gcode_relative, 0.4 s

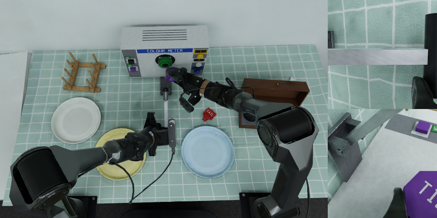R 436 -22 112, 55 75 -35, 1 41 91, 50. L 262 33 41, 49 -23 -84, -87 0 -50, 18. Camera 3 -5 858, 38 2 -92, 0 -100 -2

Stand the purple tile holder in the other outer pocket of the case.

T1 G91 G1 X-0.6 Y-3.7 Z0.1 A-0.2 B-0.2 C0.0 S8.3
T2 G91 G1 X0.0 Y0.0 Z0.0 A0.0 B0.0 C0.0 S0.0
